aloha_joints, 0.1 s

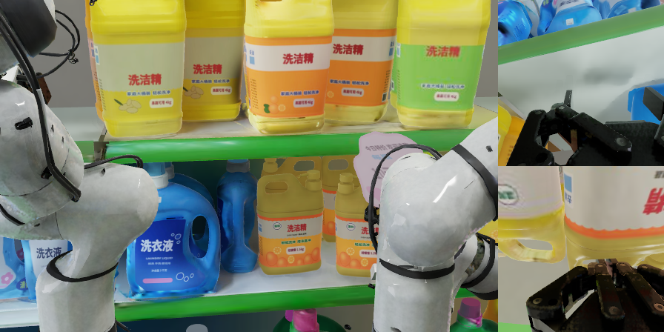R joints 79 -56 -130 -161 114 99 139, 470 -299 203, 94 9 33, -7 100 -5, 9. L joints 1 -53 30 -152 15 127 20, 351 452 385, 45 0 -89, 4 100 2, 87. Camera -826 -28 638, 96 2 -28, 2 -100 0
[0.025, -0.929, 0.525, -2.646, 0.263, 2.215, 0.345, 0.99, 1.382, -0.974, -2.265, -2.816, 1.991, 1.725, 2.433, 0.10]

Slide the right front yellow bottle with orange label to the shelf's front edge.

[0.025, -0.929, 0.525, -2.646, 0.263, 2.215, 0.345, 0.99, 1.384, -0.975, -2.268, -2.814, 1.995, 1.729, 2.435, 0.10]
